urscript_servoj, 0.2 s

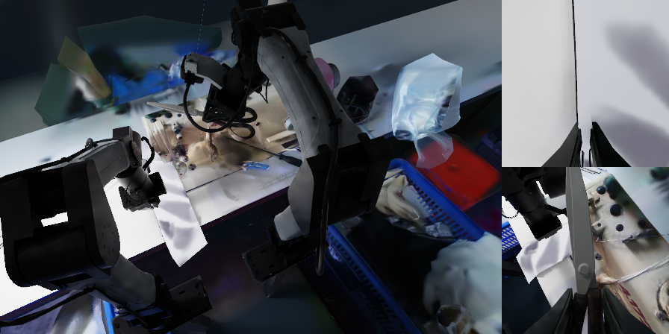R joints -7 78 87 -82 -36 -61, 268 -95 280, 31 56 -77, 86 -51 -2, 23. L joints -12 95 54 -49 0 -12, 261 104 28, -1 -1 -100, 1 -100 1, 8. Camera -126 2 703, 47 -24 -85, -44 -90 0
servoj([-0.1238, 1.3533, 1.5114, -1.4269, -0.6292, -1.0607]) # right
rq_move(194) # right
servoj([-0.2066, 1.6644, 0.9378, -0.8489, 0.0085, -0.2155]) # left
rq_move(233) # left

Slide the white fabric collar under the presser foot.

rq_move(255) # right
servoj([-0.1698, 1.8103, 1.0930, -0.8700, -0.0001, -0.0735]) # left
rq_move(255) # left
